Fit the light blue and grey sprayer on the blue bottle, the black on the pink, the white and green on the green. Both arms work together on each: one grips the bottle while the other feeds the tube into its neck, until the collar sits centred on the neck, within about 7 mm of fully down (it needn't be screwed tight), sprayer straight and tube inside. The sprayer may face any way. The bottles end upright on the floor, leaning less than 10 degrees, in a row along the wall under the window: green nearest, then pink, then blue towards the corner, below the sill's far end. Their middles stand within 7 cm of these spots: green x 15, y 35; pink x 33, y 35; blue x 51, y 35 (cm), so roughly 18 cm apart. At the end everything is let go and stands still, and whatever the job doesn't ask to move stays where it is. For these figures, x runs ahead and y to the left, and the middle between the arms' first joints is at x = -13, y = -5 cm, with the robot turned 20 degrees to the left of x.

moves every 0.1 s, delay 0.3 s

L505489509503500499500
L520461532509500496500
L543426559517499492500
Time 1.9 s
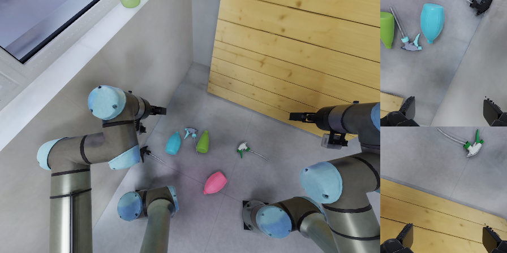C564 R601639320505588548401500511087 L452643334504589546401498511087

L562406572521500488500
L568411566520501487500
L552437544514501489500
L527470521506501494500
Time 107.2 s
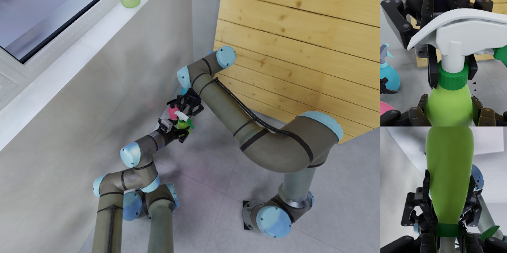C564 R481654328451532419585500448028 L486671331554555564576500435056

R501499500500500500515
R500499500500500500508
R503498504
R505497507
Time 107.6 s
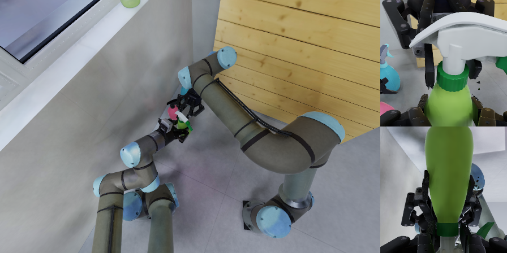C564 R482654328450532419585500447039 L486671331554555564576500435056

R506496509
R505497508
R504497507
R504498507
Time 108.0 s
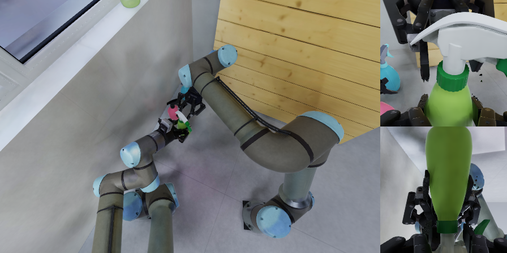C564 R483653329450532419585500447043 L486671331554555564576500435056

R503498506
R503498506
R503498505
R503498505
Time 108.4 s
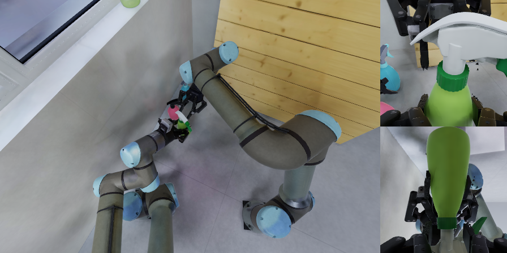C564 R484652331450532419585500447043 L486671331554555564576500435056

R504494506500500500540
R505491508500500500540
R505490508500500500540
R503495505500500500529
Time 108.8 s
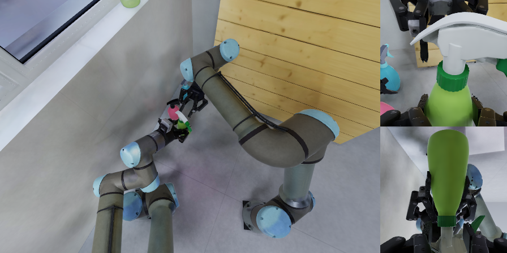C564 R485651333450532419585500447043 L486671331554555564576500435056

R501498502500500500516
hold
hold
hold
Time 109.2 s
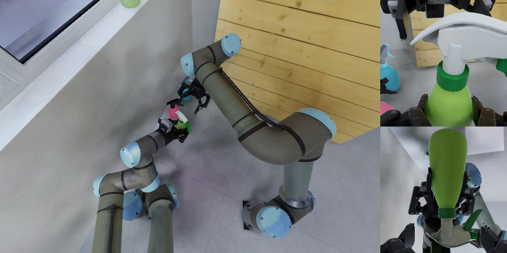C564 R487649335450532419585500447087 L486671331554555564576500435056

L499502501500499501490
L496507504498497501490
L491514508495494501490
L485523513492490502490
L480530516491486503490
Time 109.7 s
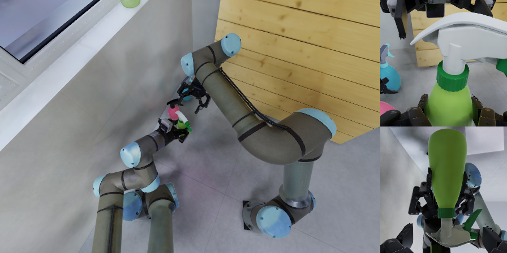C564 R487649336450532419585500447087 L485671331553555564577500436056

L476535518491482503490
L472538519491479503490
L469541519491477504490
L467541518492475504490
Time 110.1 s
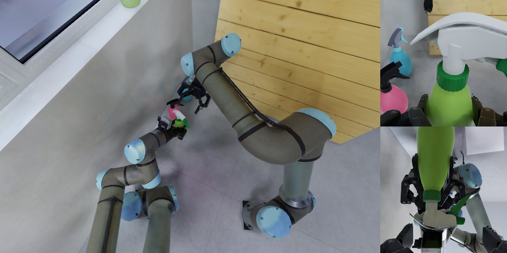C564 R487649336450532419585500447087 L480679336543562565585498447056

L466541516493473504490
L465538513496472504490
L465535510498471504490
L465530506502471504490
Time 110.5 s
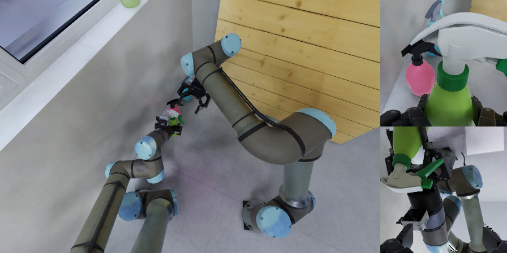C564 R487649336450532419585500447087 L468694343520571568597498474056

L467526503504471504490
L469522499506473504490
L473517496507475503490
L476513493509477503490
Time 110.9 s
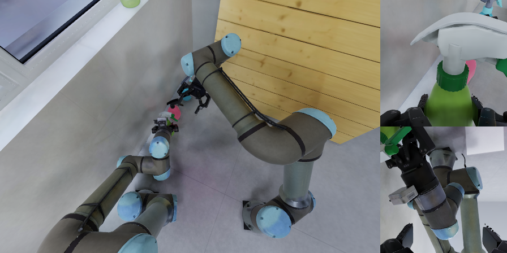C564 R487649336450532419585500447087 L455705347491572569599503511056

L479509492510480503490
L482506491509483502490
L486503491508487502490
L490502493506490501490
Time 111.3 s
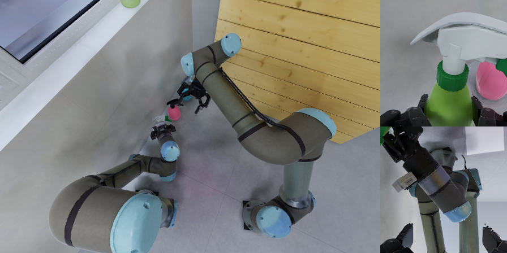C564 R487649336450532419585500447087 L446711346466564569591504541056

L494502495504494501490
L497501498502497500490
hold
hold
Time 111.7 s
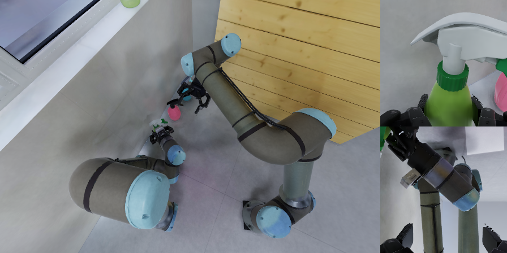C564 R487649336450532419585500447087 L440712343453556568583501556056

hold
hold
L500506499
L500512499
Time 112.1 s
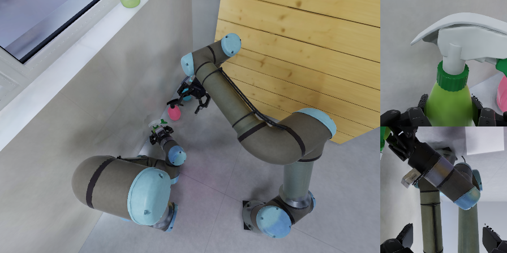C564 R487649336450532419585500447087 L440712343452556568582501557056

L500517499
L500517500
L500517500
L500517500
L500517500
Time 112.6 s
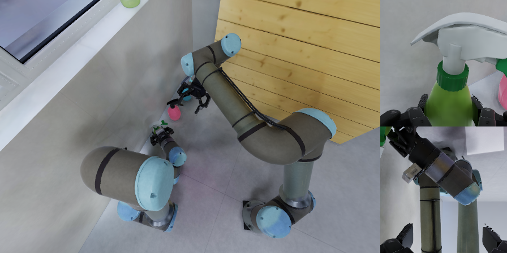C564 R487649336450532419585500447087 L440716343452556568582501557056

L500514500
L500510500
L500507500
L500504500
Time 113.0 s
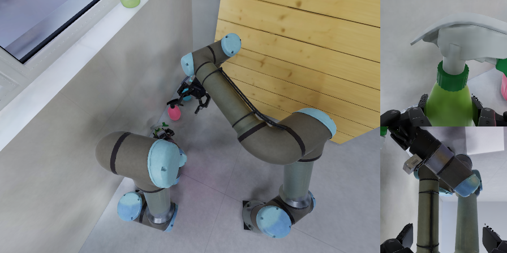C564 R487649336450532419585500447087 L440723343452556568582501557056

L500502500
L500501500499500500531
L500501500499500500531
L500501500499500500531
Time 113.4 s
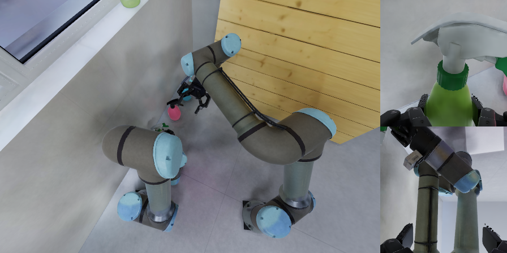C564 R487649336450532419585500447087 L440724343452555568582500557056

L500501500500500500525
L500500500500500500514
hold
hold
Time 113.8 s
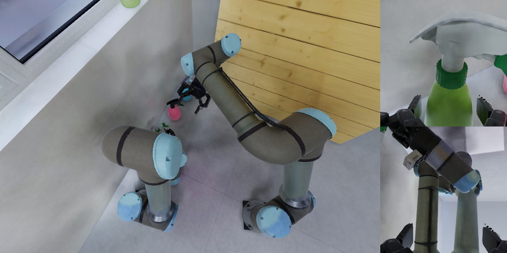C564 R487649336450532419585500447087 L440725343452556568582501557079

hold
hold
hold
hold
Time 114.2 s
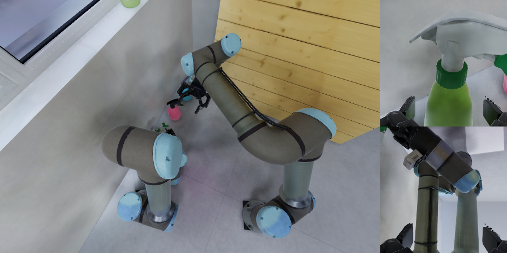C564 R487649336450532419585500447087 L440725343452556568582501557087

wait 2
L503496496
L505492492
L507489489
L507489490
L508489490
L508489490
L507489489
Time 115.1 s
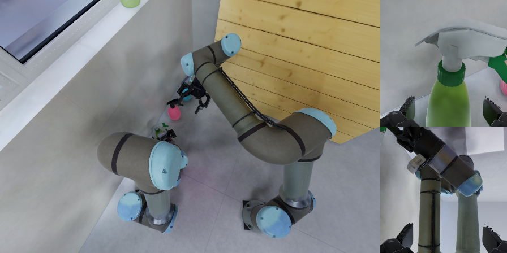C564 R487649336450532419585500447087 L442722340452556568582501557087

L506490490
L506490491
L506491491
L504494494
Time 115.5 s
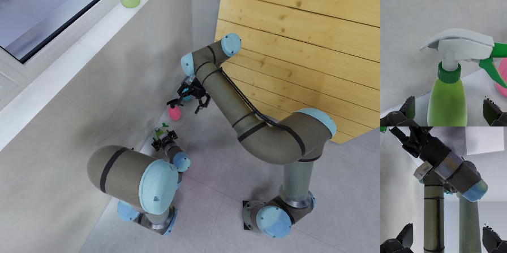C564 R487649336450532419585500447087 L445718337452556568582501557087

L502498497
hold
hold
hold
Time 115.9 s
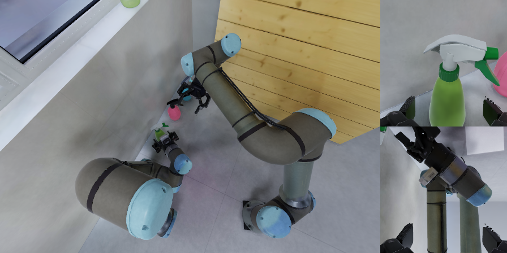C564 R487649336450532419585500447087 L446715334452556568582501557087

hold
hold
hold
hold
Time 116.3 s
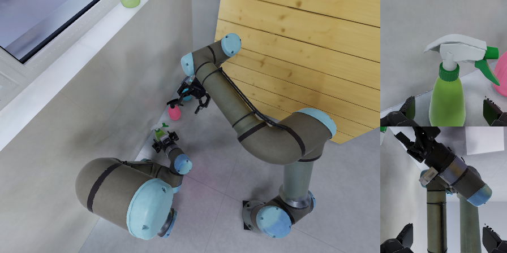C564 R487649336450532419585500447087 L446715334452556568582501557087

hold
hold
hold
hold
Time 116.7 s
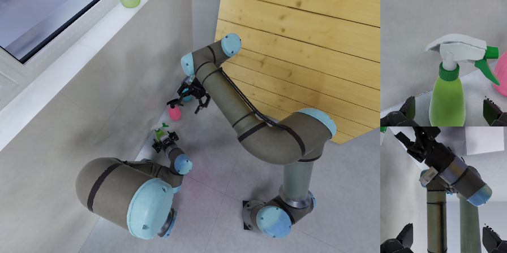C564 R487649336450532419585500447087 L446715334452556568582501557087

hold
hold
hold
hold
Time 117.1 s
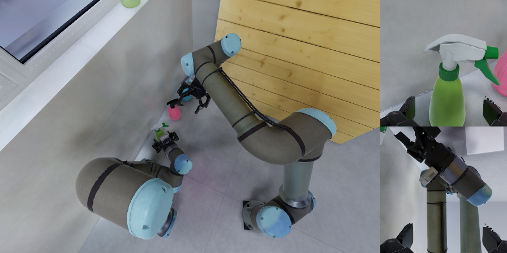C564 R487649336450532419585500447087 L446715334452556568582501557087

done
